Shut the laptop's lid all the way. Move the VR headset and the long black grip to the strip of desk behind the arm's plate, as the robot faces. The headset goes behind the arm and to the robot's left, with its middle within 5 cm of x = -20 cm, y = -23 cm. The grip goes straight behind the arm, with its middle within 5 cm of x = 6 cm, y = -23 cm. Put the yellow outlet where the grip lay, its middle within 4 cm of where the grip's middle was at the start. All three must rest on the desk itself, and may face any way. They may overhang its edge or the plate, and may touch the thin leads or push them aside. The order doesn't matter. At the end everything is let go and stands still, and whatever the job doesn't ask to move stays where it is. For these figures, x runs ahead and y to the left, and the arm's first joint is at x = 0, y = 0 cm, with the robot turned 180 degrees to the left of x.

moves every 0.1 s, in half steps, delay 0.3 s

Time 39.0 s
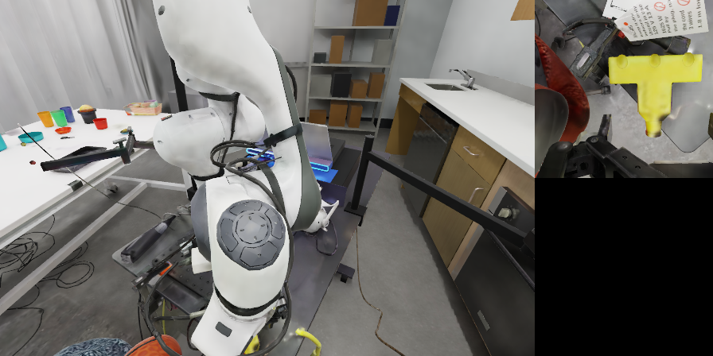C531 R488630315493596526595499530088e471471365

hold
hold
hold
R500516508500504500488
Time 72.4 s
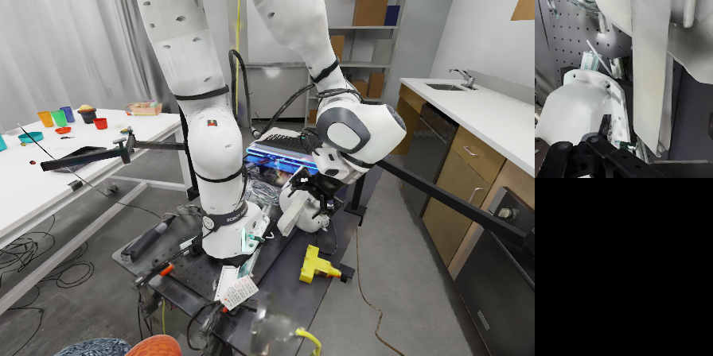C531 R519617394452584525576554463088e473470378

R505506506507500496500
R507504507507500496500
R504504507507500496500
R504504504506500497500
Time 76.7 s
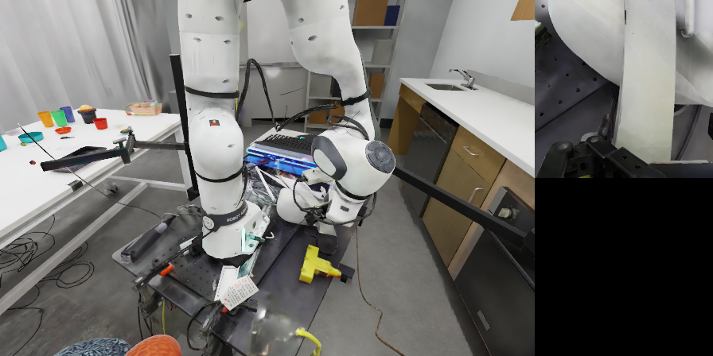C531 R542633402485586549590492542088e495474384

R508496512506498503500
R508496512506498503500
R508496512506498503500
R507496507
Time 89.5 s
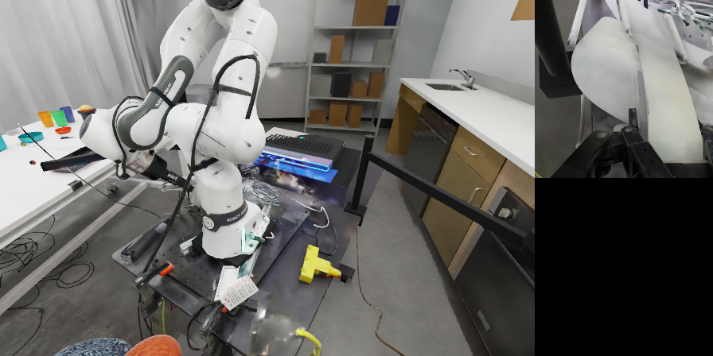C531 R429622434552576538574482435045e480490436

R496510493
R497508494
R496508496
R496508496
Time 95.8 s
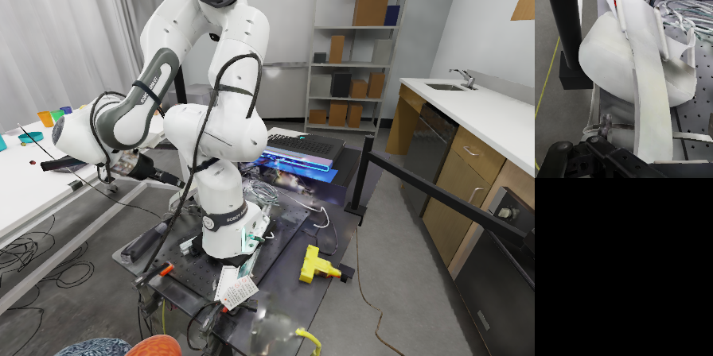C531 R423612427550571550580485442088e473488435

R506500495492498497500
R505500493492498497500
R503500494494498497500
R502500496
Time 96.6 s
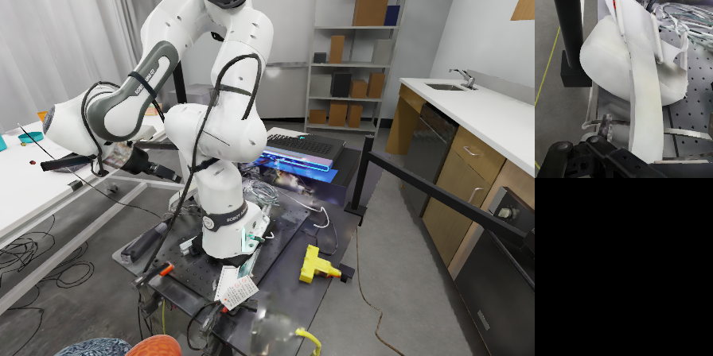C531 R422608425550572548580482443088e475489435

hold
hold
hold
hold
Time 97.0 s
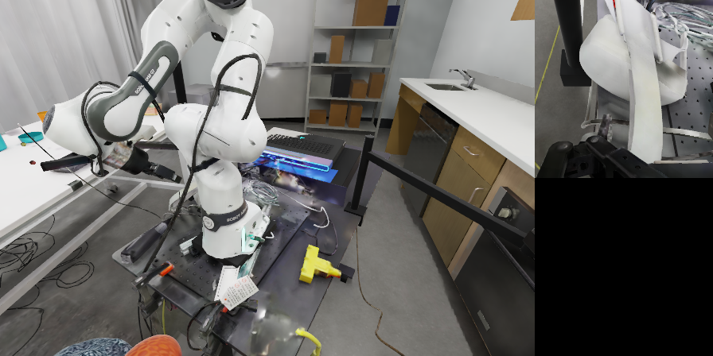C531 R422608425550572548580482443088e475489435

hold
hold
hold
hold
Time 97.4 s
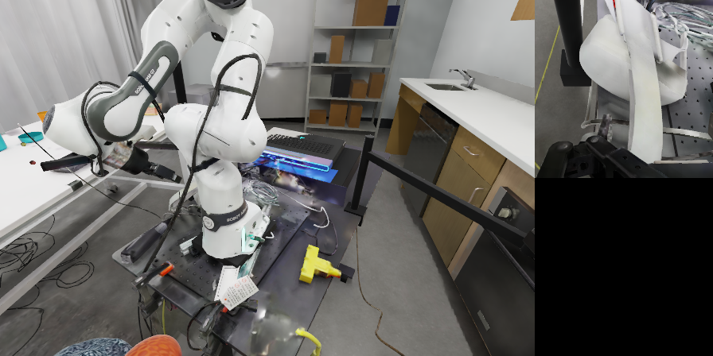C531 R422608425550572548580482443088e475489435

hold
hold
hold
hold
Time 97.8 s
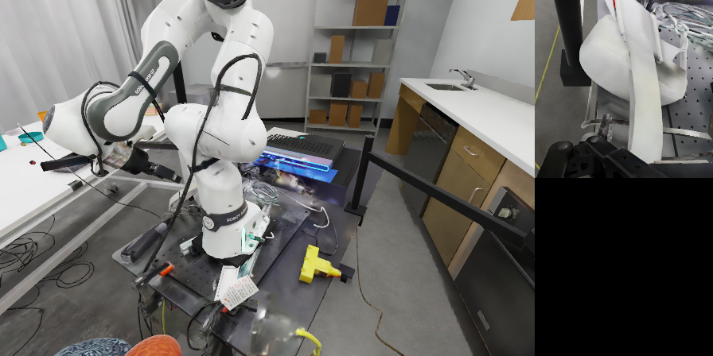C531 R422608425550572548580482443088e475489435

done
